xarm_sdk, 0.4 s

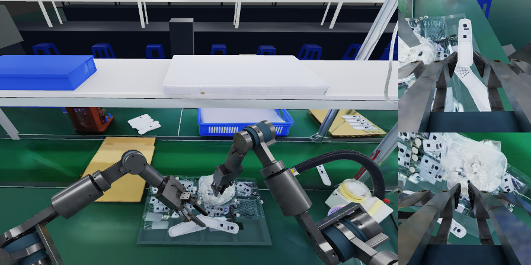R 499 -80 117, 21 10 -97, 43 -90 0, 16. L 401 -16 92, -17 -65 -75, -97 25 0, 35. Base. Camera 49 2 797, 78 0 -63, 0 -100 0
right.set_servo_cartesian([499.2, -79.9, 117.0, 179.9, -13.5, 25.5])
right.set_gripper_position(149)
left.set_servo_cartesian([400.8, -15.8, 91.7, -179.7, -41.8, -105.0])
left.set_gripper_position(321)
base.move(0.0, 0.0, 0.0)

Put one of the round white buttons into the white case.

right.set_servo_cartesian([436.6, -61.7, 120.4, 180.0, -13.8, 56.2])
right.set_gripper_position(2)
left.set_servo_cartesian([400.9, -15.9, 91.8, -179.6, -41.9, -105.0])
left.set_gripper_position(135)
